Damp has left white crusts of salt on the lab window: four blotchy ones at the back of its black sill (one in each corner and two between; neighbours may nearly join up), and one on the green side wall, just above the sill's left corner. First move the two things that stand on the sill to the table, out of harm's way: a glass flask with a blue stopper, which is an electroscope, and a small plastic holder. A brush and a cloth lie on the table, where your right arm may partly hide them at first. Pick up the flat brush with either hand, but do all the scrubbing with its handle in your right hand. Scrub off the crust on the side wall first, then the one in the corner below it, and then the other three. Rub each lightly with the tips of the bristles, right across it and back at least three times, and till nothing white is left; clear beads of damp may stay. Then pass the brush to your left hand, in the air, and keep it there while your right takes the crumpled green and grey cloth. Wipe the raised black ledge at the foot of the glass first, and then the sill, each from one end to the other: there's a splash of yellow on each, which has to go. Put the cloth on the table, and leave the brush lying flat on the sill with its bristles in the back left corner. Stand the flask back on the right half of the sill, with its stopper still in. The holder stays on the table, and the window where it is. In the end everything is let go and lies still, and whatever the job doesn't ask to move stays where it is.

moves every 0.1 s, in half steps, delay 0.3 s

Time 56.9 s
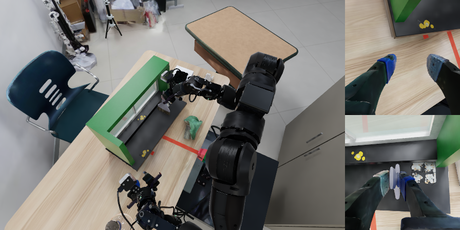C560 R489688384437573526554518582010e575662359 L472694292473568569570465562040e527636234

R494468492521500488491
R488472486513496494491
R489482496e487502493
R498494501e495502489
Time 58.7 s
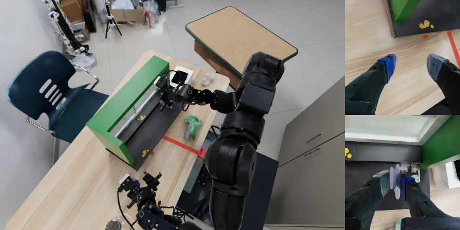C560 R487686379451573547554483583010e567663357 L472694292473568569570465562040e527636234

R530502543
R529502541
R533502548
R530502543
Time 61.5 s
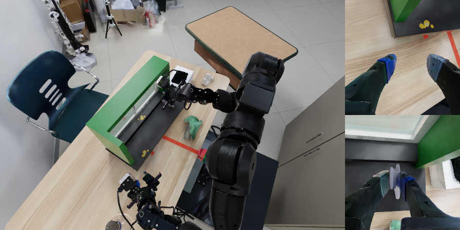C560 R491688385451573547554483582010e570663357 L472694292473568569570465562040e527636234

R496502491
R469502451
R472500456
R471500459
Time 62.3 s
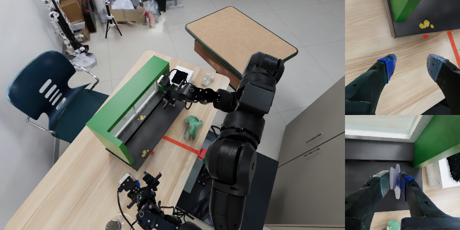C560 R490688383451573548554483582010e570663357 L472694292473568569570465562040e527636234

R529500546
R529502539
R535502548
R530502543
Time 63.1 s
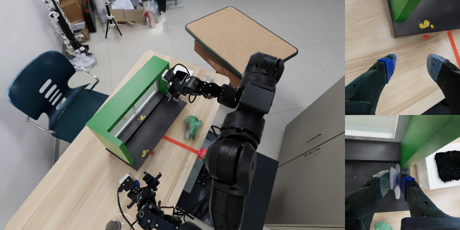C560 R495688391451573548554482582010e574662360 L472694292473568569570465562040e527636234

R466500454
R470500457
R492484484496500502491
R506466499495500503491
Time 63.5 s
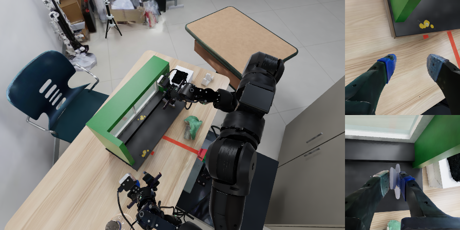C560 R490688383451573548554483582010e570663357 L472694292473568569570465562040e527636234

R530454489494500505491
R554450478493500508491
R539472480496500504491
R513490494e510500488
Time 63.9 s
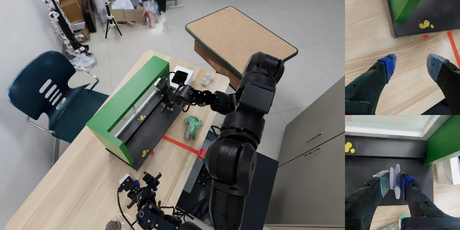C560 R489685378450575544553486583010e568663355 L472694292473568569570465562040e527636234

Re499500489
hold
hold
hold
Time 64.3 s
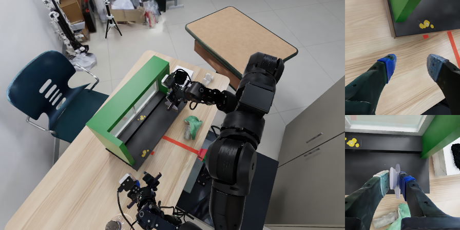C560 R495680375448574542554490584010e573663354 L472694292473568569570465562040e527636234

R500502500505496497491 L504500504
R501504497509492496491 L506500508499500498500
R501508488517482494491 L512498521500502496500
R504514485525474492491 L519496529499504494500
R506520481534466488491 L525492541499504494500
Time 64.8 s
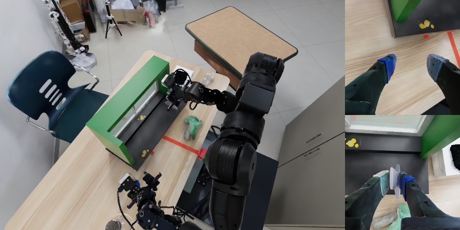C560 R495679375448574543552487584010e574663354 L472694292473568568570465562040e527636234

R507522479539460485491 L525488550500506496500
R507524474544456485491 L531488558501508493500
R507524474546456484491 L532488560501506493500
R508526471545456482491e526492516 L532486564503506492500
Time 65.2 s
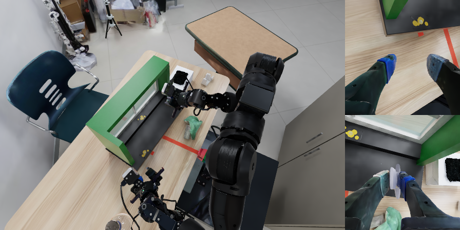C560 R495682372443568547534468588010e577662356 L476694297477571567570464562040e526637234

R507524474546454484491e524490517 L532486564501506493500
R509526473546454484491 L529484564501506493500
R510526475546456484491 L529482564502508495500
R507524474546456484491 L528484564502506495500
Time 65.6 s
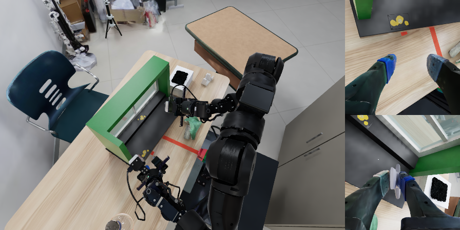C560 R496686367434558548503438578010e582660361 L483693307484574566569461561040e525640237

R507524474546456484491 L526484565502506495500
R505522475546456484491 L525484568502508495500
R504522476547456486491 L521484570501508493500
R503520479547456486491 L516484572501506493500
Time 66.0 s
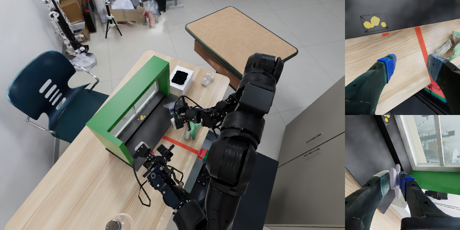C560 R498691361425550543473417550010e585658366 L489691317491576564569458559040e523645241

R505522479544458485491 L511484575500506496500
R503516483537466488491 L511486575499506494500
R502514486531472491491 L510486578499506494500
R500508491521480494491 L510486578499506494500
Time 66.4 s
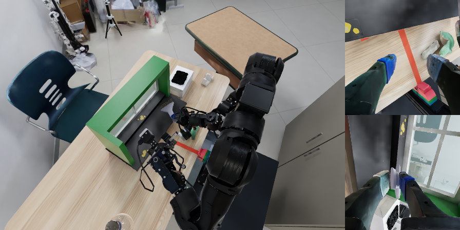C560 R500695356418546533454411509010e585656371 L494690329498578562569456557040e520651250

R501506497515486495491 L510486578499508494500
R501502502508494498491 L510486573498506492500
L509486572496506493500
L508486561498506496500
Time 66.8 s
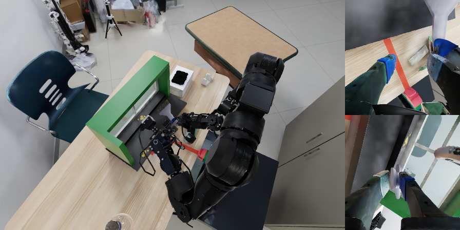C560 R500698353415545526450415484010e583655374 L496689342505580559568454557040e514656262

L506488553501506497500
L505492538
L504494527499502498500
L503496514
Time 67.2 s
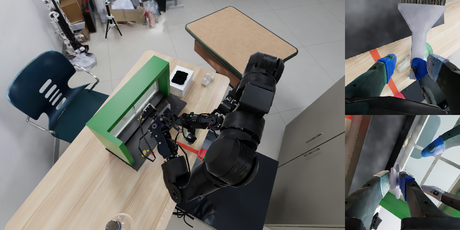C560 R500698353415545526450416482010e583655374 L498688353512582557567452556040e510657274

L500496509
L500498504
L502498504
hold
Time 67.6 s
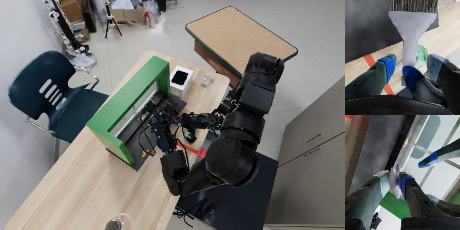C560 R500698353415545526450416481010e583655375 L499687357513582556567451555040e509657278

hold
hold
hold
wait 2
L503512505502502499500
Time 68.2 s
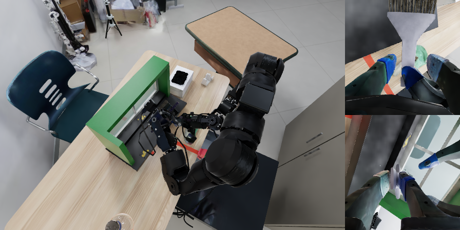C560 R500698353415545526450416481010e583655375 L499687357513582556568451555040e509657279

L505524511503504501500
L509534518504504500500
L513538522
L512530516
L511518513
L505508506503502501467
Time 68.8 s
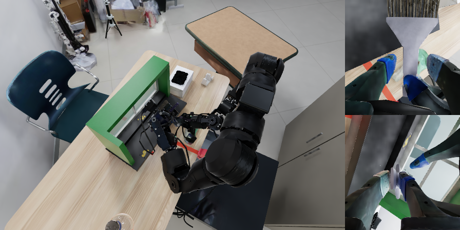C560 R500698353415545526450416481010e583655375 L499692361513581558569451553040e510658280

L503504501501502502467
L502502499500500500480
L502500499500500500489
L502500499500500500489
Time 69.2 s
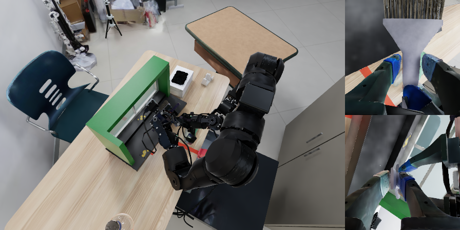C560 R500698353415545526449416481010e583655375 L500694362514581558570451552024e511658282

L502502499500500500489
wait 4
R499500498500500500525
R498500501500500500525
R500500500500500500518
hold
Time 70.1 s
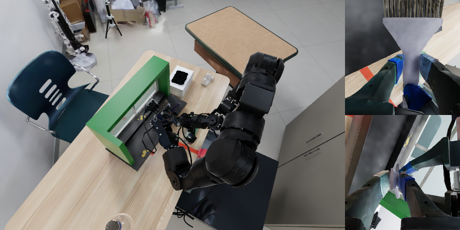C560 R501699354415545526449416481013e583655375 L500694362514581558570451552020e511658282

hold
hold
hold
R506496499497496499500
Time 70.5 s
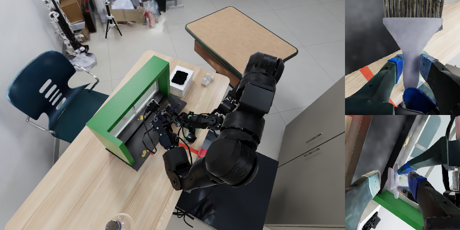C560 R501698354415545526449416481033e584655375 L500695362514581557570451552020e511659282

R515492499496494500500
R527488500490494498506
R537488497484496495506
R543490501472506494508 L495498489
R546490504465512493505 L492496479500498500490
R541496511458524492508 L485492456499494503490
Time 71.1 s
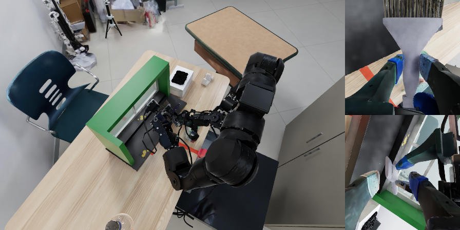C560 R503696354414546521450415482037e586652378 L500695362514581557570451552020e511659282

R537502515453534490506 L481492436496492504490
R531504518450540489508e533488490 L476496407492488506490
R529506519450544489506e530488489 L473496391493486508490
R529508517450546489509 L472502376489484510490
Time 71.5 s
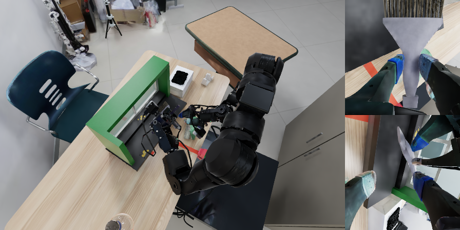C560 R512695355419556518445417512047e592647381 L499693357512581558570452553020e511658277

R529508514451546491506 L473506368487482511490
R526510512455548491509 L475512365487482513490
R527512505459550489507 L481518362486482516490
R522514496463556489509 L483522363485482514490
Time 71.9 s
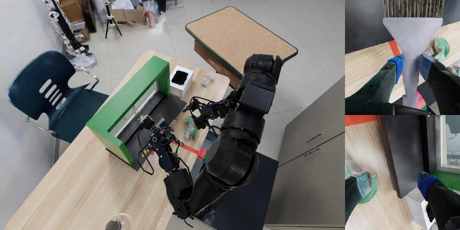C560 R518697358431570519453437563059e597646378 L492691335499584555566460563020e515654258

R521516488466558490506 L483526366482482513490
R519520479466560490509 L473524368480484514490e522420431
R521522479470560488507 L471522374482486513490e514420444
R521522479470560488509 L458518380480486514490
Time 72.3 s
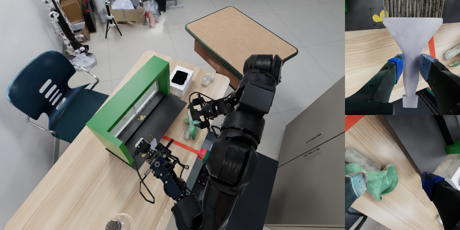C560 R522699359443579523476457587069e599648374 L486693314482586549562471573020e522645242

R521522479469562486506e498524405 L454520384479486512490
R521522479471562486509e494520394 L458514407484490512490
R522524478471562486507 L464512422487490509490
R522524480471560487506 L476508447491494504490
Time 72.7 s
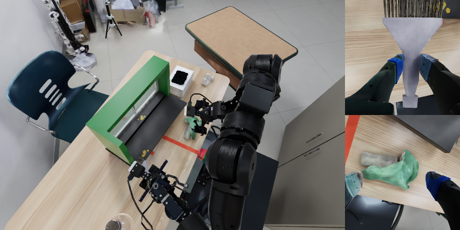C560 R524702355460588526515479597081e598654361 L478696292467587538556486582020e525633233

R520522481472558489500e480500419 L480504465494496505490
R518518482477548489500e479496421 L490500485
R518516482479540488500 L496500493
R513512489486528494500 L498500496
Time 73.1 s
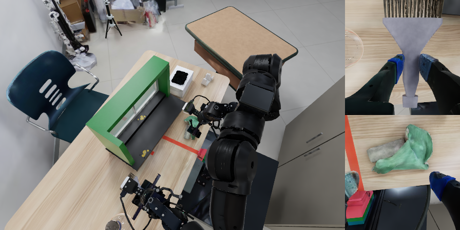C560 R528706352478595521554495584090e595657345 L471698279460587529551495586020e525629231

R507508492491518496500 L496498497
R504504494494510496500e492496479 L496498497
R503502496e495496485 L496498497
hold
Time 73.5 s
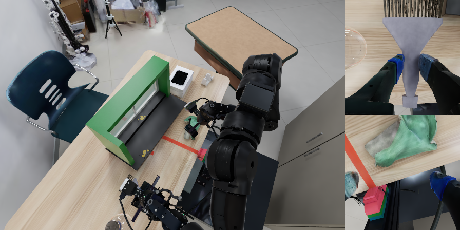C560 R530709350487598513573500568090e592657334 L471699278459587528551496586020e526628231

hold
hold
hold
R500514500
